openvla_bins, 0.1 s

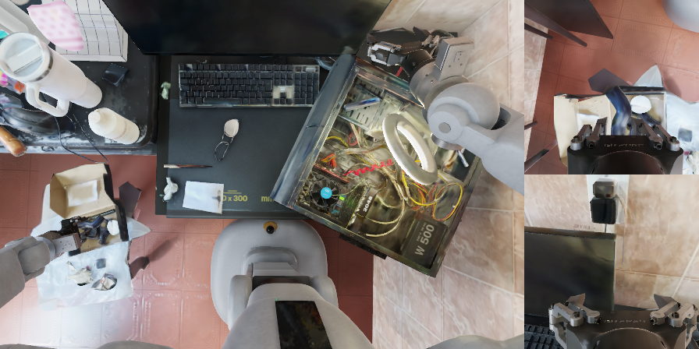R 285 -321 685, -12 -76 63, 99 -14 2, 102. L -579 165 1029, -4 -13 99, 20 97 13, 37. Camera 971, 2 -5 -100

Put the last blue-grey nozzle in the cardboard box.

128 128 128 128 128 128 255 120 132 136 129 127 125 0
